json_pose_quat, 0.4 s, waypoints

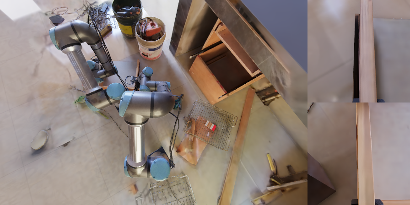R 138 358 185, -42 14 -90, 56 82 -13, 18. L -29 761 77, 20 31 -93, 84 -55 0, 19. Camera 44 -105 1309, 15 22 -96, 85 -52 1
{"right": {"position": [0.138, 0.358, 0.185], "rotation": [0.225, -0.300, -0.927, -0.002], "gripper": 0.018}, "left": {"position": [-0.029, 0.761, 0.077], "rotation": [0.089, -0.864, -0.466, -0.166], "gripper": 0.019}}

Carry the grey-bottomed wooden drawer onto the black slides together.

{"right": {"position": [0.139, 0.357, 0.193], "rotation": [0.224, -0.293, -0.929, -0.002], "gripper": 0.000}, "left": {"position": [-0.029, 0.760, 0.078], "gripper": 0.000}}
